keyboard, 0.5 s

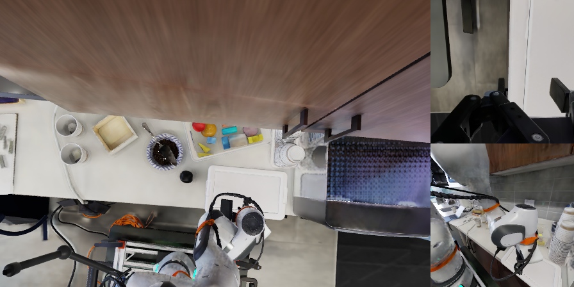R 129 1473 -112, 0 100 0, 9 0 100, 53. Camera 1560, 1 99 11, 100 -1 0

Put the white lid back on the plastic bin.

> d6 f31 s2 x1
